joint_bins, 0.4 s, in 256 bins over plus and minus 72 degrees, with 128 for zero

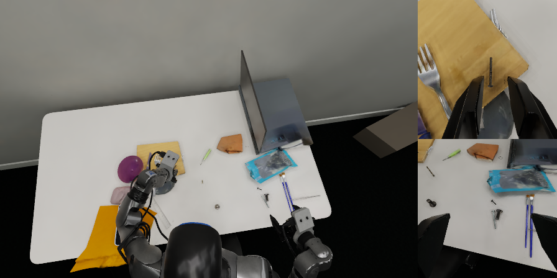R joints 14 -36 -68 -50 15 77 84, 162 -265 194, 72 35 -60, 40 -92 -6, 82. L joints -51 43 -24 4 -68 78 23, 332 129 43, 42 -19 -89, -41 -91 0, 25. Camera 77 -13 1020, 38 0 -93, 3 -100 1

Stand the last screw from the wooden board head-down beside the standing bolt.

128 128 128 128 128 128 128 255 129 128 126 128 130 126 126 78
